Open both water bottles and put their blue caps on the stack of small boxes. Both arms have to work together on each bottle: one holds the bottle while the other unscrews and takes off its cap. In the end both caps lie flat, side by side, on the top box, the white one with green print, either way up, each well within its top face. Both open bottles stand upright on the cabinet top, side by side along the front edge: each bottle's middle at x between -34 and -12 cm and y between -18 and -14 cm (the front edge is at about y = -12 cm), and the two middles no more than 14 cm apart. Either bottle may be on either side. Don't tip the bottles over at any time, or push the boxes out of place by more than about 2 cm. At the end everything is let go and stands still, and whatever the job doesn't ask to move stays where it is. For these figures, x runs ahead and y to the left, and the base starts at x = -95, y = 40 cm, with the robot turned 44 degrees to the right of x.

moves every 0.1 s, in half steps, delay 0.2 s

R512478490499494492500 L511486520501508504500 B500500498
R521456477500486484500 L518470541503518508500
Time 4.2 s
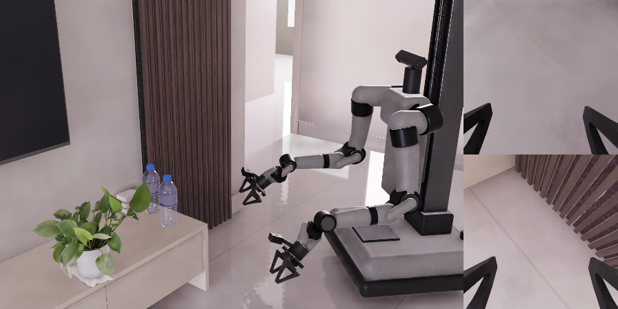C520 R509738770424565501484480597089e628687778 L535745628432569475487522597089e648688658

R525438465501480482500 L528470556505524511500
R525436465501480482500 L536478562507524509500
R520444474502482486500 L529482553505520507500
R522446475504482484500 L525474552505522509500
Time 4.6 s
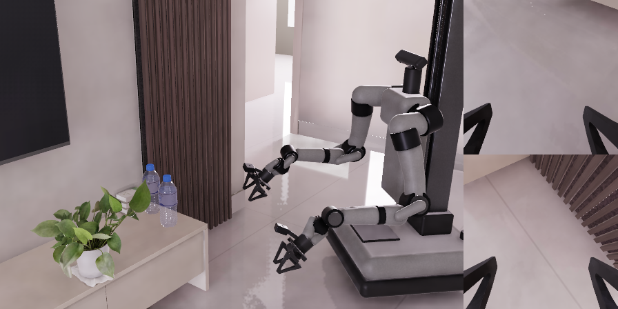C520 R515731766433574494473483595089e628686782 L538739635425564483496521598089e656689655

R528444472505482480500 L526468558509524511500
R520442471502482486500 L525472552507520511500
R516438474502482488500 L528478546507520509500
R526444473504482482500 L529470553509522511500
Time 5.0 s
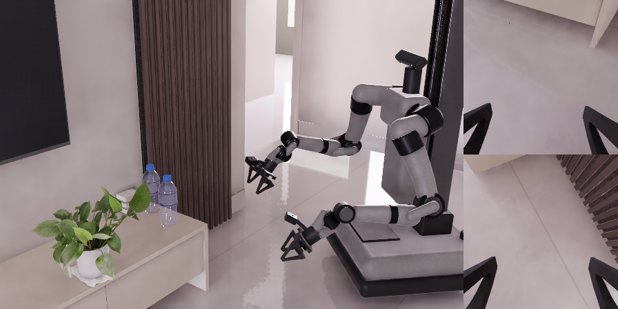C520 R521721760444582488460486591089e624681788 L544733645419559498510517598089e666689652

R522446473504482486500 L524470546507520511500
R518438474506482489500 L525472550509520511500
R528440476508480485500 L529468553509522511500
R522442473506482487500 L526470548509520511500
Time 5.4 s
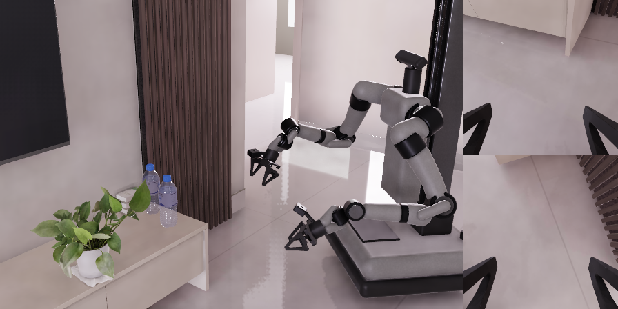C520 R526711755455588483448489585089e618673794 L549727654416553512523514596089e675688650

R517438476506484489500 L526472548509518511500
R521436481510482489500 L529466551511520512500
R515442492511484491500 L525468550511520510500
R513440492513486494500 L526472546511518510500
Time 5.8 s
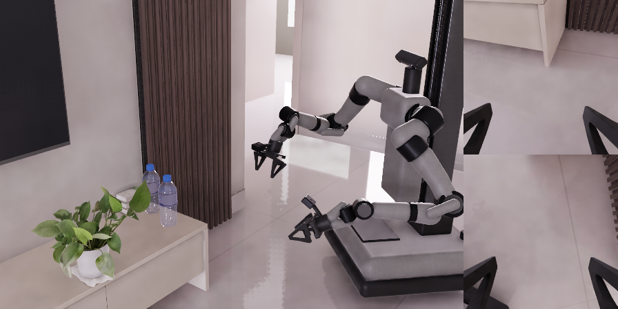C520 R533700747468592479435495576089e611661799 L554721664415545527535511593089e682687649

R522440485512484489500 L529466553512522512500
R516440484509484491500 L526468548511520512500e520484485
R510434489511484493500e474398498 L526470546511518512500e517482480
R523438481512482489500 L529464553512520512500
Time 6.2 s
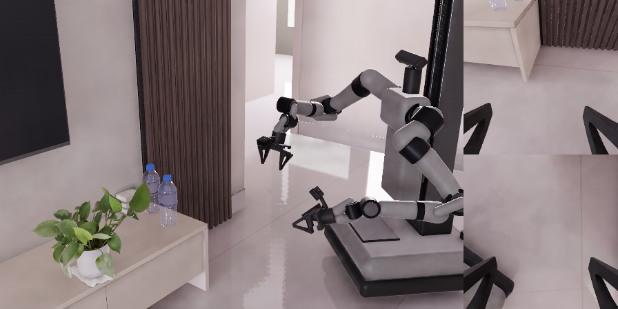C520 R539690743479596481425497566089e604643802 L559715673416536542547508588089e687685648

R519438478509484493500 L528470548513518510500
R515434478509482495500 L526470546513518510500
R526438475511480491500 L529464551512520512500
R517440480511484495500 L526464546513518510500e505484478
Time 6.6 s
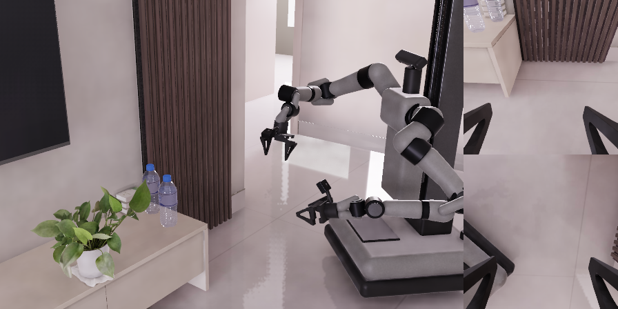C520 R544679739488598485417498556089e600625800 L564709682420526555558505582089e690682645

R511432477510482497500 L526468546513518510500e499482476
R519438476511480495500e513392461 L528468548513520510500
R516440472508482499500 L524468546513518510500
R503452480504490503500 L514478528509510505500
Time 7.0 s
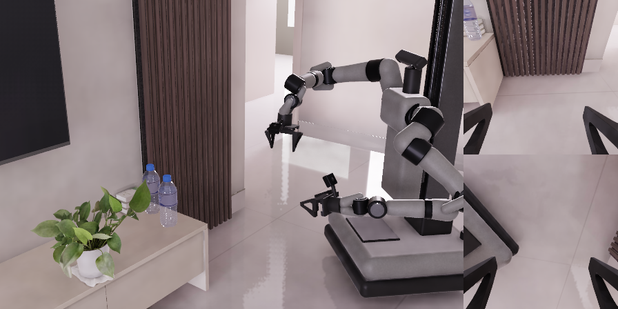C520 R550670735497600492411501545089e600608795 L570702691427515567568503574089e692679642

R502466486504492503500e516444474 L515486524508508503500e493486479
R509478491506492497500e518440470 L515482526507510505500e487482474
R508468485506490499500 L513484524507510505500
R499460482503490505500 L506482517505506505500
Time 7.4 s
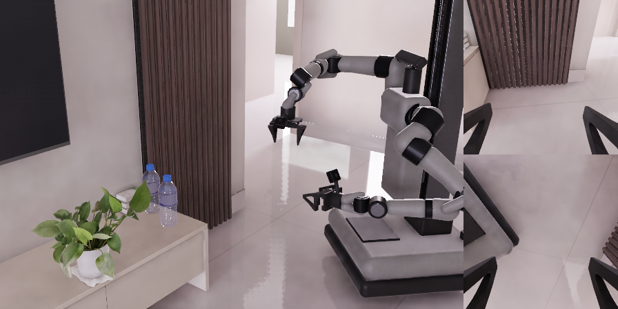C520 R553664732500600496407502538089e603595790 L574699698433508573574501568089e692678641

R501476490504494503500 L506486515506506503500
R503486494504496501500e517464478 L506486515506506503500e487486480
R503488494502496500500e519460476 L506486515506504503500e483484475
R501476490502494502500 L505492511504504503500
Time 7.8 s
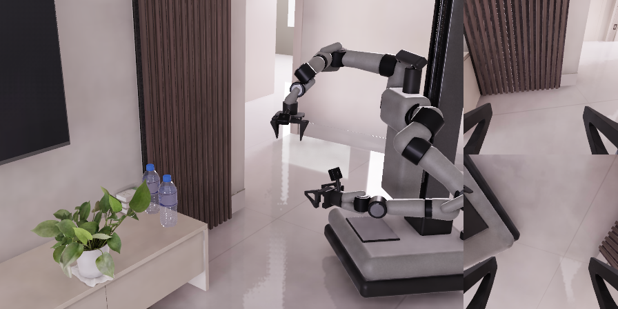C520 R554658730501600498406501533089e605588786 L576696701436504577577501564089e691677639

R497474490502494502500 L505490511504504503500
R501486494 L503492508
R498494500 L501492506e490490486
R496498501e507488491 L501494504e490490486
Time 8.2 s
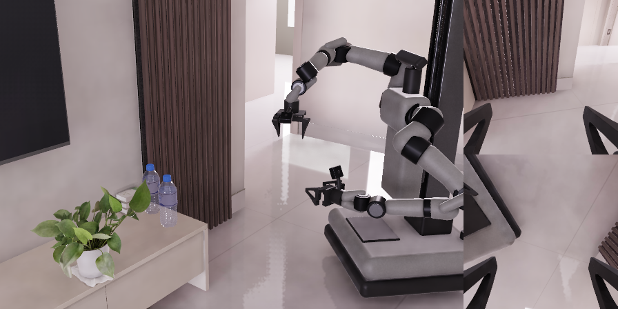C520 R556656728501600499405502530089e608583783 L576695703437502578578500563089e689675636

R496498499e507488491 L498494502
R496494497 L498496500
R494494497 L498496500
R494494499 L498496500
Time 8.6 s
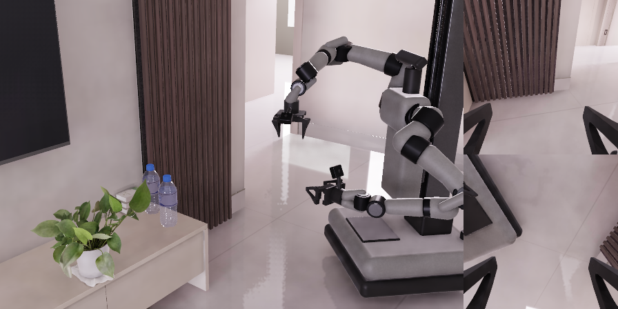C520 R556656729503600499405503530089e608582782 L577695704439502579579500561089e688674634

R494494499 L498496500
R494494499 L498496500
R494496499
R494496499
R496498499
R496498499
R496496499
R496498499
R496498499
R496498499
R496498499
R496498499
R496498501
R496498501
R496498501 B505499502
R496498501 B510498504
R496498501 B515497504
B518496504
B519496505
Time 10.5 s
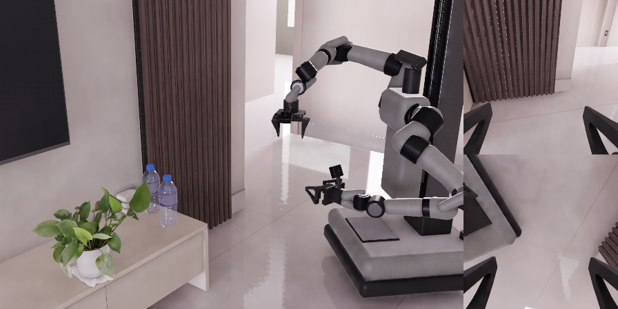C520 R555655728502600499404502530089e607581782 L576694703438501579579500562089e687674634

B519495505
B519495505
B519495505
B519495505
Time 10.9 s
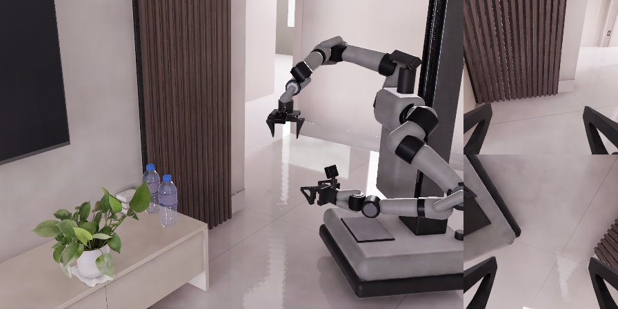C520 R550655727502600499404502529089e602581781 L571694702438501578578500562089e683674635

B519496505
B519496505
B519496505
B519495505
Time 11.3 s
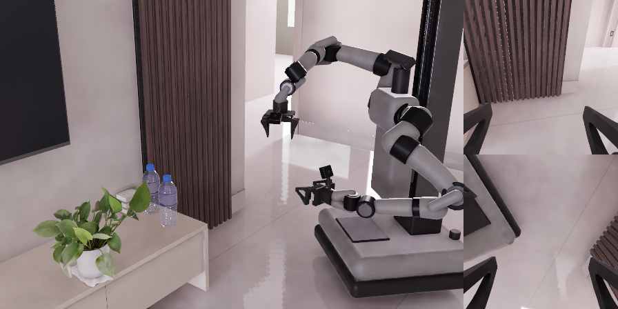C520 R544655726501600499404502528089e596581781 L567694702437501577577500563089e679674635

B519495505
B519495505
B519495505
B519495505
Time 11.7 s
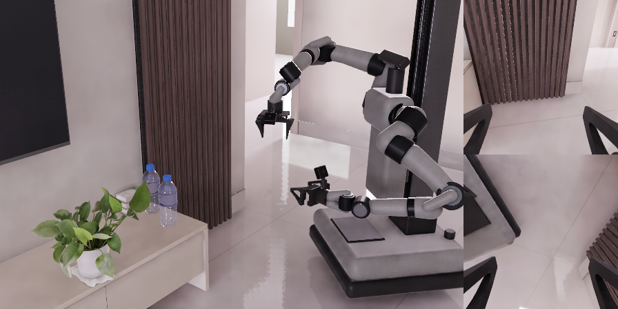C520 R539655725501600499404502526089e591581780 L562694701436501577577500564089e675674635

B519495505
B519495505
B519496505
B519496505
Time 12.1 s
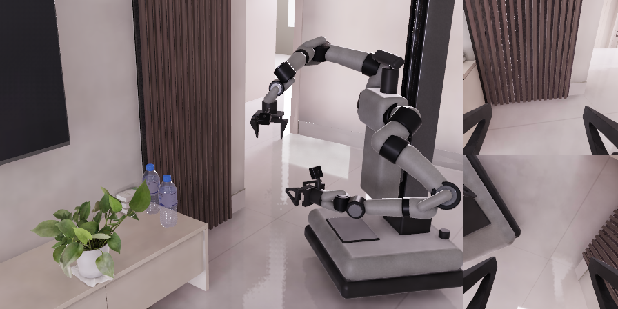C520 R534655724501600499403502525089e585581780 L557694700435501576576500565089e671674636

B519496505
B519495505
B519495505
B519495505
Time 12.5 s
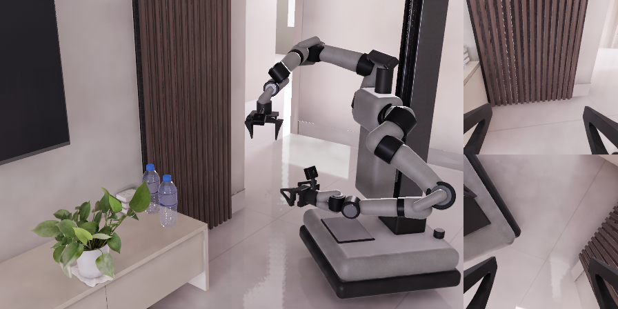C520 R529655722501600499403502524089e579581779 L552694699434501575575500566089e667674636

B519495505
B519495505
B519495505
B519495505
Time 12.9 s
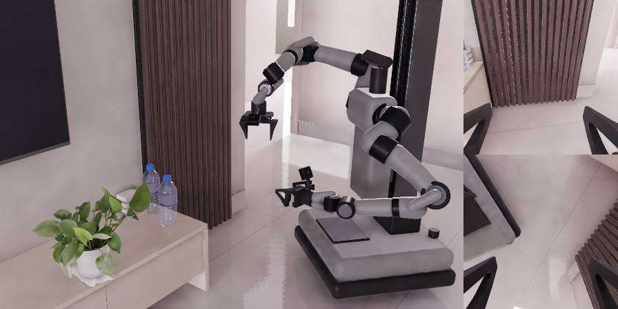C520 R524655721501600499403502523089e574581778 L547694698433501575575500567089e662674636

B519496505
B519496505
B519496505
B519495505
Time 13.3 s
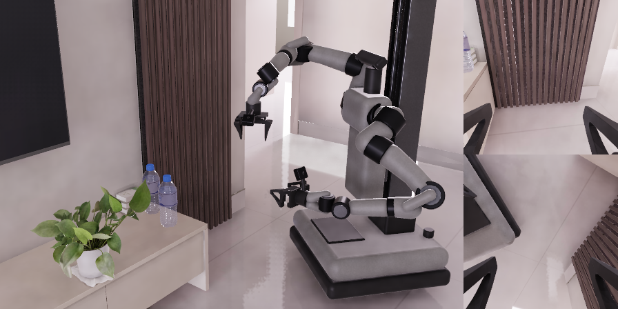C520 R519655720501600499403502522089e568581777 L543694697433501574574500567089e658674636

B519495505
B519495505
B519495505
B519495505
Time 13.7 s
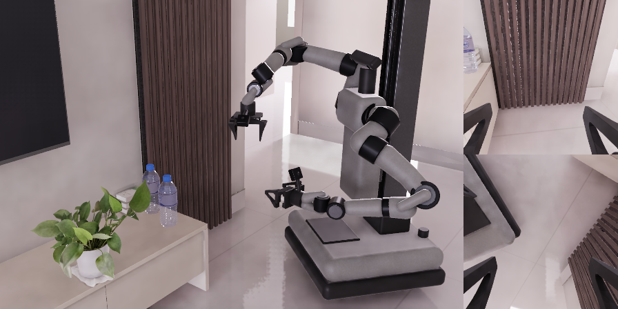C520 R514655718501600499402502521089e563581776 L538694696432501573573500568089e654674636

B519495505
B519495505
B519495505
B519495505
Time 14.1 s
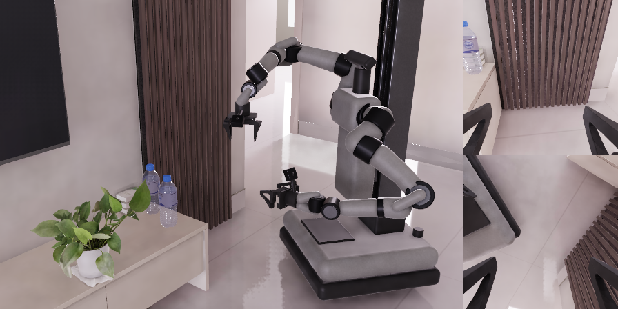C520 R509655717501600499402502520089e557581776 L533694694431501572572500569089e650674637

B519496505
B519496505
B519496505
B519495505
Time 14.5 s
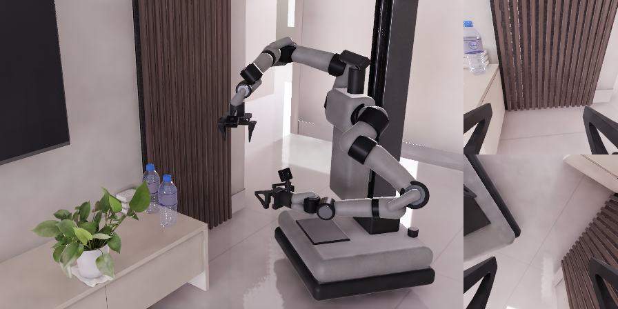C520 R504655716501600499402502519089e551581775 L528694693430501572572500570089e646674637

B519495505
B519495505
B519495505
B519495505
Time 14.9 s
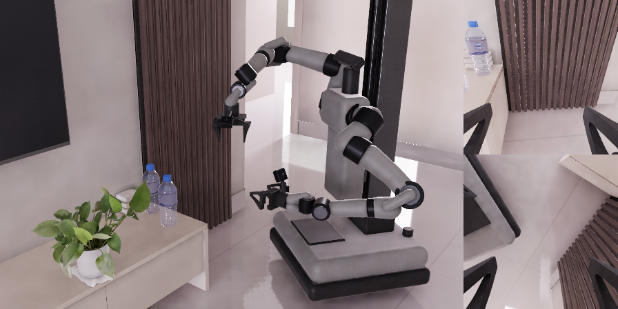C520 R499655714501600499402502518089e546581773 L524694692429501571571500571089e642674637

B519495505
B519495505
B519495505
B519495505
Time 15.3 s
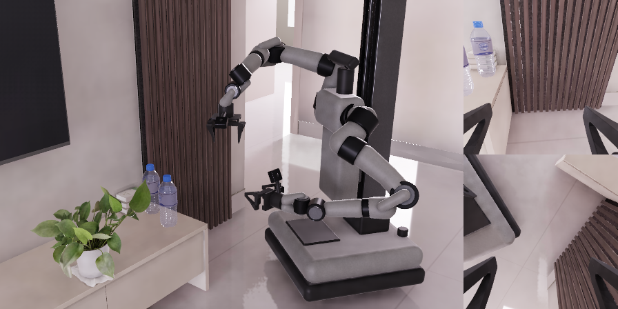C520 R494655712501600499401502517089e540581772 L519694691429501570570500571089e638674637

B519495505
B519495505
B519496505
B519496505
